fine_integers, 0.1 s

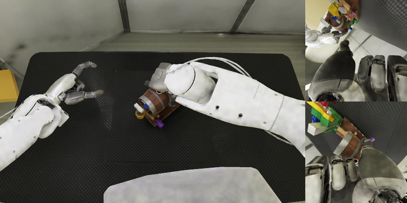R 515 15 135, 17 -19 -97, -74 -67 0, 82, tips -53 -51 202, -51 -148 201, -18 -77 99, 1 -78 93, 19 -85 82. L 545 252 149, 29 -82 -50, 95 32 2, 93, tips -63 48 198, -64 156 197, -21 74 101, -1 77 95, 18 83 84. Camera 176 52 786, 42 0 -91, 1 -100 0
51461,1453,13505,27566,-12269,3545,8204,-5335,-5129,20173,-5088,-14780,20101,-1847,-7689,9923,126,-7829,9317,1908,-8482,8204,54543,25187,14878,12766,17589,-7125,9254,-6260,4832,19843,-6434,15601,19741,-2097,7423,10136,-101,7677,9468,1763,8288,8367

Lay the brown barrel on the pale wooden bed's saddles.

51449,1549,13110,27582,-12258,3565,3956,-5344,-5109,20170,-5122,-14853,20088,-1847,-7689,9923,126,-7829,9317,1908,-8482,8204,54538,25184,14871,12756,17611,-7120,9539,-6253,4851,19847,-6415,15566,19752,-2097,7423,10136,-102,7677,9468,1751,8306,8351
